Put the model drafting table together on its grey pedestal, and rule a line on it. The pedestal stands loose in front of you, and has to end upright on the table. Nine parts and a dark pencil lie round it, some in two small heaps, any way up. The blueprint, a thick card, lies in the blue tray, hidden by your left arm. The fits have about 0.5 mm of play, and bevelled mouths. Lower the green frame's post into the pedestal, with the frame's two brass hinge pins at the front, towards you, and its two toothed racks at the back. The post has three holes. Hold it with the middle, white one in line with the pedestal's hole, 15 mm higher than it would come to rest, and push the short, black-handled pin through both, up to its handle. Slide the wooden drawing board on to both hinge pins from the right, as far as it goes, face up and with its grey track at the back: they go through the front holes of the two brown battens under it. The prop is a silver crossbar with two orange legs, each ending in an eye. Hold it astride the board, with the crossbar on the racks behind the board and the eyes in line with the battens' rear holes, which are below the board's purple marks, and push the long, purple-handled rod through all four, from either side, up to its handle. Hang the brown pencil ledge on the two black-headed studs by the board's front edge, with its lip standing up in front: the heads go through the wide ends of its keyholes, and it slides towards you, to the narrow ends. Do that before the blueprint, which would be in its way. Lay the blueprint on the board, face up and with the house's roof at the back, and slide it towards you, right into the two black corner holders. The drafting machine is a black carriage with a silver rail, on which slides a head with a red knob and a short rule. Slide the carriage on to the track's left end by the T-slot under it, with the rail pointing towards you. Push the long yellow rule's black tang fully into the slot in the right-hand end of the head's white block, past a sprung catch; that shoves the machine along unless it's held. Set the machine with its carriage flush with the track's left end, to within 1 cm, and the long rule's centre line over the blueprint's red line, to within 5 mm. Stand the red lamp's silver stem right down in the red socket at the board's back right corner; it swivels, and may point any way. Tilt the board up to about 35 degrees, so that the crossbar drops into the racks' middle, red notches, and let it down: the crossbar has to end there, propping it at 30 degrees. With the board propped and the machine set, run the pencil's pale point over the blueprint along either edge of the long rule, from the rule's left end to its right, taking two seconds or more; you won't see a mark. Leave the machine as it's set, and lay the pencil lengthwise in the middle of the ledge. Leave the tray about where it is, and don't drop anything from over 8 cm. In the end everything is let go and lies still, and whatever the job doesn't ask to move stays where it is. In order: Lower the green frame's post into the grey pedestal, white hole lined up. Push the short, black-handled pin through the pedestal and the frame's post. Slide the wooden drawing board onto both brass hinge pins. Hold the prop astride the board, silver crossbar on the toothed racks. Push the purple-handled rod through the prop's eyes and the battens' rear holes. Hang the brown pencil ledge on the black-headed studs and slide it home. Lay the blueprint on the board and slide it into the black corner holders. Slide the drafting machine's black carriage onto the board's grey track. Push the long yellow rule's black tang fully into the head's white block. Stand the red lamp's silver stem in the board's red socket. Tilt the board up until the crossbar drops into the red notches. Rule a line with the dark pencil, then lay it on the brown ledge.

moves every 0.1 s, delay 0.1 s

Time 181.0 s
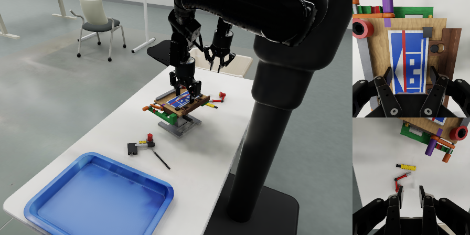C537 R543621494491599511591513460032e570508516 L509636457502600501428501569072e506526415

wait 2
R498500502497508500500 L500499501
R496501504495515501500 L499499502
R495503506492522501500 L499489501
R493505507491527502500 L499479501
R493507508490530502500 L499469501
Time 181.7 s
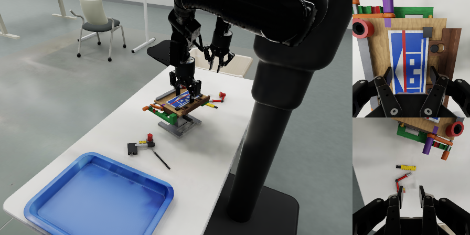C537 R542622495491599509585512449032e571509518 L509635457502600500428501569072e506524415

R492509508490532502500 L499462501
R492511509491533502495 L490463494499502503500
R491513509491534502495 L482464487498506505500
R492513509492533502493 L472471477497510507500
R493514508493531502495 L463476470496514509500
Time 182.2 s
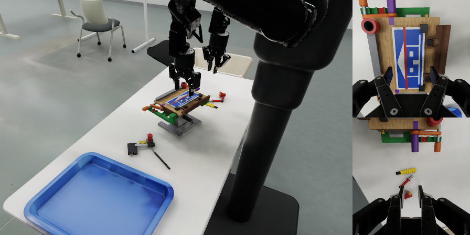C537 R540625498491600502563507423026e574514523 L506625455499600499431500572072e507517412

R494513508495528502500 L461482467496514509500
R494513507495526501495 L457490464495516509500
R494513507496525501500 L455496462495517510500
R494513507496525501500 L453502460495518510500
R495514507497524501495 L453510459495518511500
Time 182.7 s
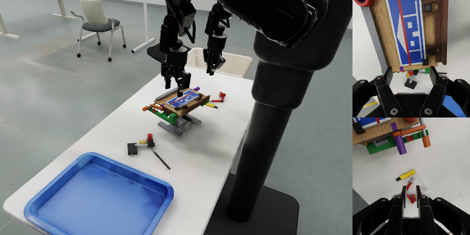C537 R538628499490599500542504409019e575518525 L494623445490599495443498582072e507513409

R495515507497524501495 L453517460495518510500
R495515507497524501500 L454522460495518510500
R496512506498519500500 L465520469496514507500
R496513505498519500500 L467525470496513507500
R496514505498519500500 L467529471496513507500
